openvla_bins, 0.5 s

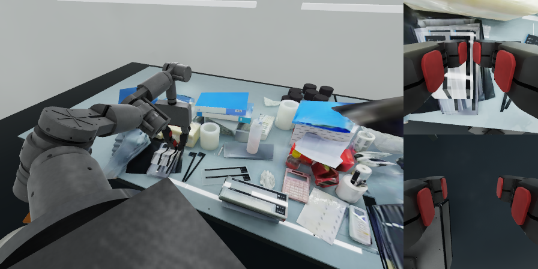R 487 828 394, 13 71 69, 64 47 -61, 106. L -141 72 1100, 1 77 63, 95 19 -24, 21. Base. Head 50 39. Camera 768, 0 -79 -61

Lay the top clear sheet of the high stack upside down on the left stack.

128 128 128 128 128 128 255 129 131 132 128 127 128 76 128 128 128 128 128
